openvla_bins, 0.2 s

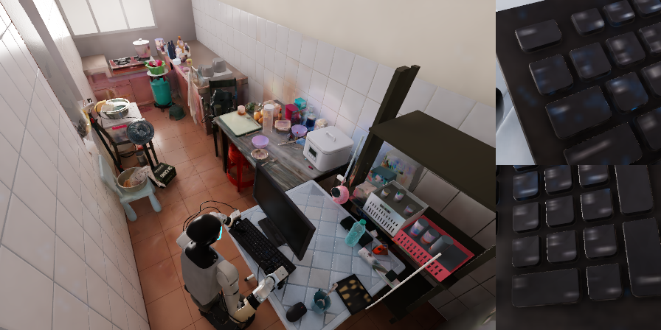R 160 583 1273, 47 9 88, 58 72 -39, 83. L -35 378 1493, 79 39 48, 25 51 -82, 83. Camera 1364, 0 -73 -68

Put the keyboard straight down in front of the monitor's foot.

115 124 132 128 135 135 255 128 120 138 127 136 135 255
